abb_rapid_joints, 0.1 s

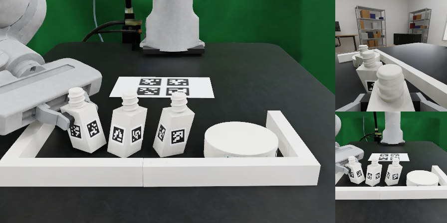R joints -65 55 35 -109 58 128 -100, 569 -171 50, 52 79 -33, 84 -55 -1, 34. Camera 1058 -64 261, -92 4 -39, 5 100 0
MoveAbsJ [-64.8,55.0,34.7,-108.6,57.6,127.9,-100.4], vmax, fine, tool0;
g_MoveTo 34.1;

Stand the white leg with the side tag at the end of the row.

MoveAbsJ [-64.6,55.5,34.7,-108.3,57.6,128.3,-101.2], vmax, fine, tool0;
g_MoveTo 49.8;
